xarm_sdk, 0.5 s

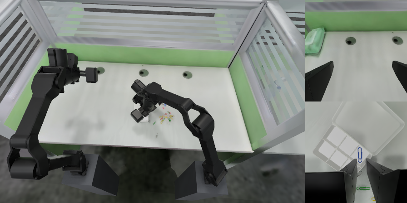R 302 18 39, 10 10 -99, 72 -69 0, 12. L 357 316 281, 78 2 -63, 2 -100 -1, 86. Camera -143 -21 845, 54 1 -84, 6 -100 3
right.set_servo_cartesian([302.0, 17.9, 38.8, 179.7, -8.4, 46.4])
right.set_gripper_position(123)
left.set_servo_cartesian([357.2, 316.2, 280.9, -179.5, -50.9, 0.5])
left.set_gripper_position(850)

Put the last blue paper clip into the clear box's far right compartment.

right.set_servo_cartesian([344.2, -36.1, 62.9, 181.3, -3.7, 22.2])
right.set_gripper_position(181)
left.set_servo_cartesian([357.2, 316.3, 281.0, -179.4, -50.9, 0.5])
